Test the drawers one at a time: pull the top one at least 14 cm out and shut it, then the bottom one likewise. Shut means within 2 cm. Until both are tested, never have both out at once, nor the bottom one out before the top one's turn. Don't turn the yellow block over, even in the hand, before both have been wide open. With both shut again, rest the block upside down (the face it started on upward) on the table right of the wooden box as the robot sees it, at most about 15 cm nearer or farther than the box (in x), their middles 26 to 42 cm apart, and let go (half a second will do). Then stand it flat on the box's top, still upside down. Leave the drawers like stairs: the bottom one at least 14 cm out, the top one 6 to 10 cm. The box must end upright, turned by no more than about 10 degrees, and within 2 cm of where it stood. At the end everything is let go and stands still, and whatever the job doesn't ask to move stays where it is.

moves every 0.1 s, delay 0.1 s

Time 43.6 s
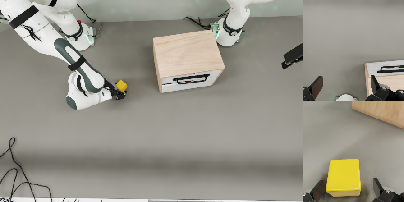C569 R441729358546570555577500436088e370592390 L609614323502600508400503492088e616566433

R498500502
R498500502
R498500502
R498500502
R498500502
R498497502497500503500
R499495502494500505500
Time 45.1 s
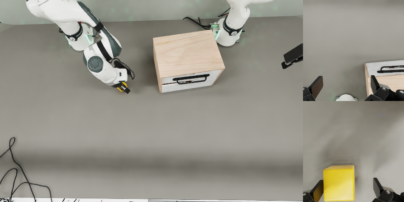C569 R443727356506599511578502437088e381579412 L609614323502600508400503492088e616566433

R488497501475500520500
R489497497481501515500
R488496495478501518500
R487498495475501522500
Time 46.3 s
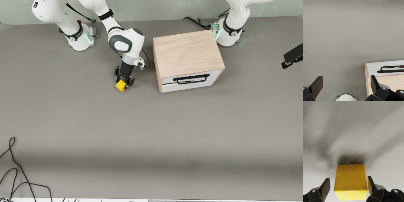C569 R439728358461579453578500437064e400582428 L609614323502600508400503492088e616566433

R496497490497501503460
R497497492498501503460
R497497492498500503460
R497497492498500503460
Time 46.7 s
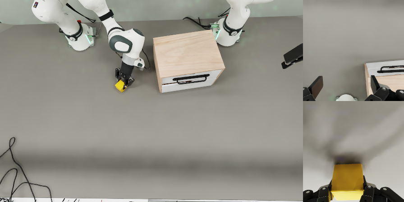C569 R439728358461578452577500437048e400582428 L609614323502600508400503492088e616566433

R497492493498500503490
R498486494498500503490
R501475496501500500490
R504465499504500498490
R509463503514500490490
R511465507524501482490
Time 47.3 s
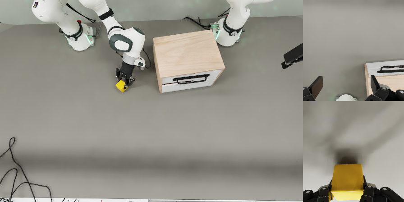C569 R441724357463580453578499437048e398581428 L609614323502600508400503492088e616566433

R514473508533501474490
R512481507536500470490
R506487504527500476490
R506492505526500477490
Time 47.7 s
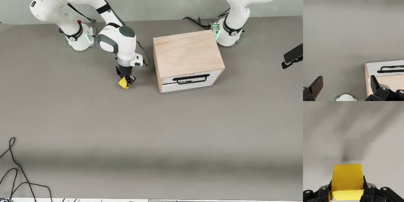C569 R448718359483597482577501436048e388576426 L609614323502600508400503492088e616566433

R507497510519500482490
R515498513525499477490
R519498511531499472490
R522498510537499467490
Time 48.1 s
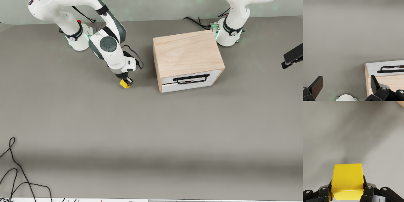C569 R450717361504600506576501435048e383576421 L609614323502600508400503492088e616566433

R523498504538499466490
R526499498537499467490
R527501497532499471490
R528501497527499474490
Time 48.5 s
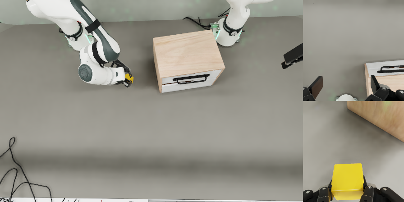C569 R453716365532585541577502436048e380579411 L609614323502600508400503492088e616566433

R526500498520500480490
R523497498515500484490
R519493498509500488490
R516490498505500491490
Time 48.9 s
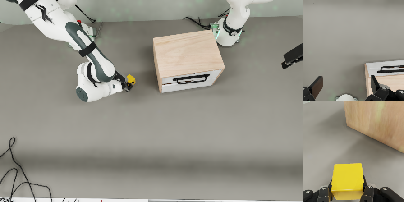C569 R456719365544570557577503436048e380587400 L609614323502600508400503492088e616566433

R514488498503500492490
R512488498503500493490
R510489498503500493490
R509490497503501494490
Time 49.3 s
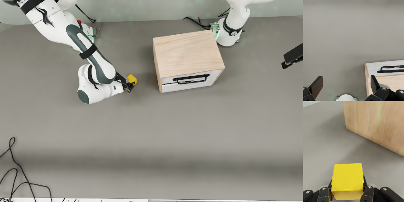C569 R458719365544568558578503437048e380588398 L609614323502600508400503492088e616566433

R508490497503501494490
R508491497503501494490
R508491497503501494490
R508491497503501494490
R508491497503501494490
R508491497503501494490
R507492497502501495490
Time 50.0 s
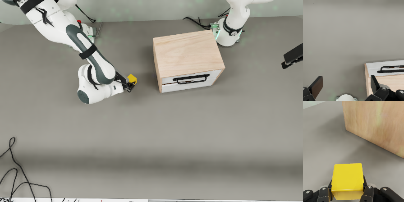C569 R458718365546567559577503437048e380588398 L609614323502600508400503492088e616566433

R504496497501500496490
R503499499
R502500500
R503500501
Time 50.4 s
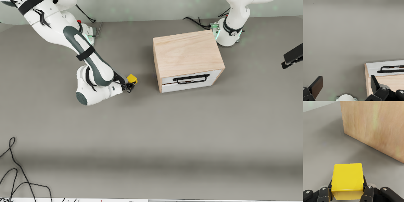C569 R459716364548565559577501436048e379589397 L609614323502600508400503492088e616566433

R503500501
R502500501
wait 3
R501504500
R501508500
R501517500
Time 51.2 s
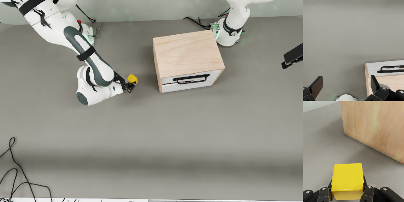C569 R460717365548564559577500437048e379589397 L609614323502600508400503492088e616566433

R501526500
R501531498
R501534497
R501529496
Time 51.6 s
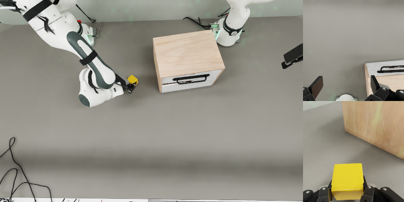C569 R459722366548563561578501437048e380592394 L609614323502600508400503492088e616566433

R502523496
R502514495
R501509495
R501509496497501501540
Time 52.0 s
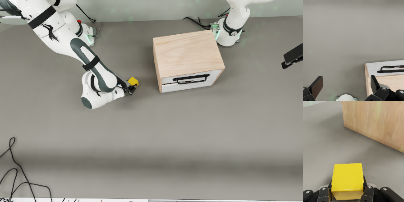C569 R460727365549562561578501437048e381596391 L609614323502600508400503492088e616566433

R500509496497501501540
R500509496497501501540
R500508497498501501532
R501507497498501501521
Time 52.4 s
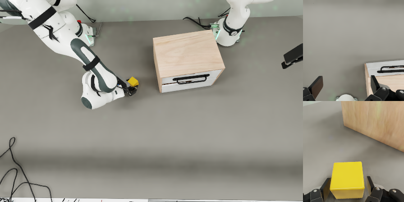C569 R459728365549563561578501437074e381596391 L609614323502600508400503492088e616566433

R501505497498501501508
R501505497
R501504497
R501504497
R501504497
R500504498
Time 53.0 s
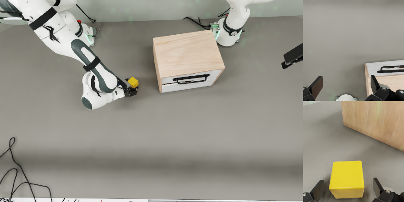C569 R460728365549563561578501437088e382596391 L609614323502600508400503492088e616566433

R500504499
R500503500
R500502500
hold
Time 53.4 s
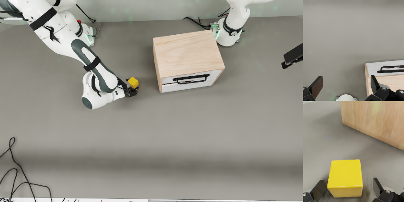C569 R460729364549564560577500437088e382596391 L609614323502600508400503492088e616566433

hold
hold
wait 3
R499501502
R499501502
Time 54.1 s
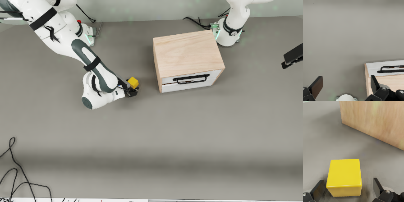C569 R460729364549564559577500436088e382596391 L609614323502600508400503492088e616566433

R499501502
R499500502
R499500502
R499500502
R499499503
R500498504
R500497505
R500495506
R499495507500500501460
R499494507500499501460
R498494506500500501460
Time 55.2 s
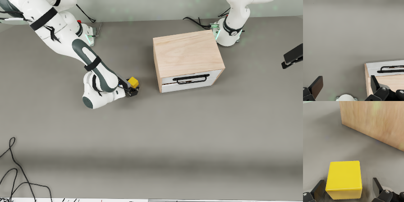C569 R461729365549564560577500437079e382596391 L609614323502600508400503492088e616566433

R498494505499500501460
R497494504499500501460
R497494504499500501460
R496494504499500501460
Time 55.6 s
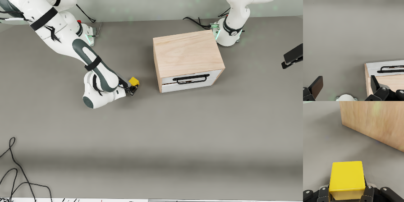C569 R461729365549563560577500437048e382596391 L609614323502600508400503492088e616566433

R496494503499500501460
R496488503
R496483503
R496468504
R496453504
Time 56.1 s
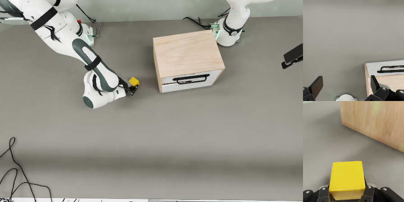C569 R461729365549564559577499437048e382595392 L609614323502600508400503492088e616566433

R500435507500501502490
R503422509501503502490
R511411513501506502490
R519405516501508502490
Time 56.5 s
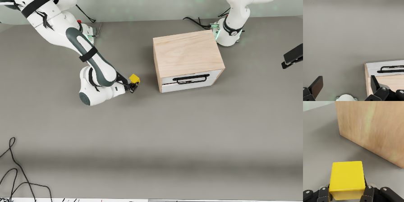C569 R464714364551564558576499435048e379589398 L609614323502600508400503492088e616566433

R525402518501511502490
R529401520501512502490
R532405521501512502490
R534409521501512502490
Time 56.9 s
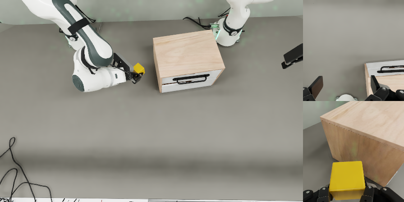C569 R475687366557564552568499427048e376578411 L609614323502600508400503492088e616566433

R544429522501512502490
R553447521501513502490
R568473520500513501490
R579491519500512501490
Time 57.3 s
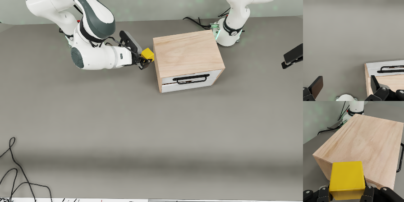C569 R490665372563564545558499419048e375572422 L609614323502600508400503492088e616566433

R582501517501511501490
R583506513502510500490
R568505506502507500490
R553504500502505499490
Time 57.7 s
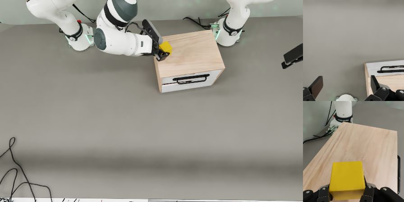C569 R512665380566565536549499413048e381574423 L609614323502600508400503492088e616566433

R533501495502503499490
R518497492
R509495492
R506493494
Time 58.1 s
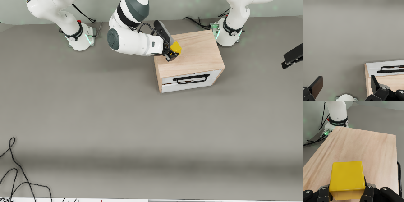C569 R521667381568564535546500411048e386578419 L609614323502600508400503492088e616566433

R504494495
R504494496
R503495496
R503495496
R503495496
R503495496
R503495496
R503496496
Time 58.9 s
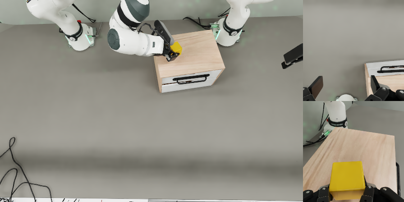C569 R522667380568564535546500411048e386578419 L609614323502600508400503492088e616566433

R502498497
hold
hold
R500502501
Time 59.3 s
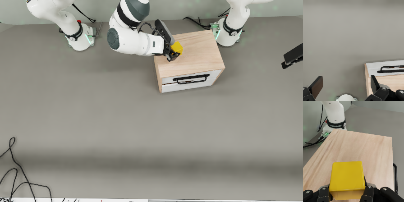C569 R523665379569564535545500411048e386578419 L609614323502600508400503492088e616566433

R500502501
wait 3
R499504501
R499508501
R499516501
R499524501
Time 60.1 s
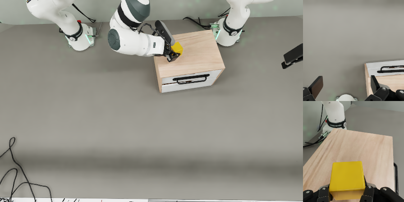C569 R523667379569564535545500411048e387578418 L609614323502600508400503492088e616566433

R499528500
R500530499
R500525498
R501518499
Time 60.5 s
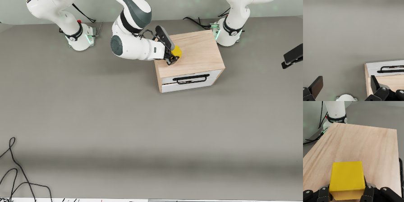C569 R522674379567565537546503411048e389580416 L609614323502600508400503492088e616566433

R501510499
R502503500498501498490
R502501500498501498540
R502501500498501498540
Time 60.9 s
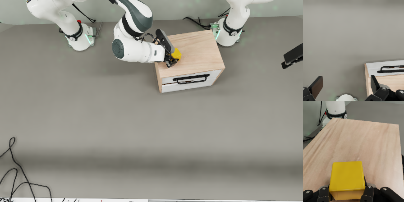C569 R522678379566565537546502411048e390582415 L609614323502600508400503492088e616566433

R501501500498501498540
R501501499498501498532
R501501499499501498521
R501501499499501498508
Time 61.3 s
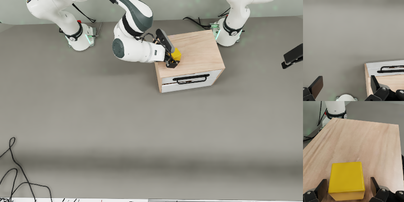C569 R523678379567565536546502411084e390582415 L609614323502600508400503492088e616566433

hold
hold
hold
hold
hold
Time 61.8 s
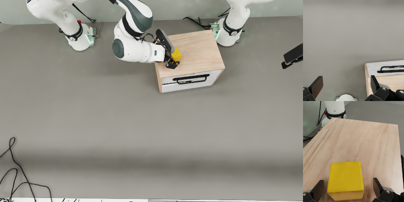C569 R523678379567565536546502411088e390582415 L609614323502600508400503492088e616566433

R499501502
R499501503
R495496501
R493492500
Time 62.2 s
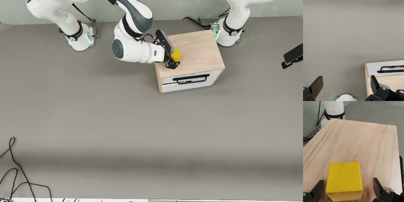C569 R523678379568564535546501411088e390582415 L609614323502600508400503492088e616566433

R485480495
R478468490501501501500
R473459474507504504500
R469454463514507507500
R473461445524512512500
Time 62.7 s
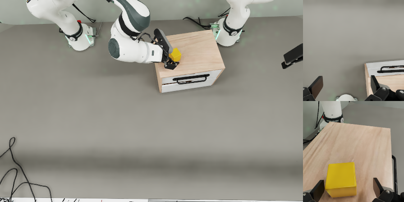C569 R521672374569563535543503410088e388581415 L609614323502600508400503492088e616566433

R478471432531516516500
R486492429537519519468
R494512429540520520468
R500536438541520521470
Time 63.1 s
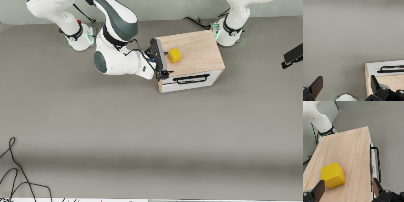C569 R514661356568561541523535409079e387584409 L609614323502600508400503492088e616566433

R502552445542520522486
R502559456540519521500
R501559463538518520500
R501556478532515517500
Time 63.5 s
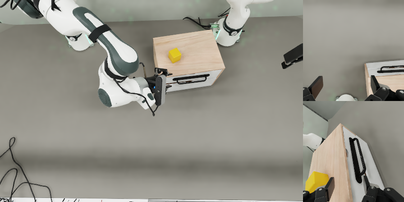C569 R515675341567555549494571429057e393600394 L609614323502600508400503492088e616566433

R501552490528513514500
R501546502522510511500
R501540510519509509500
R501527511514506507500
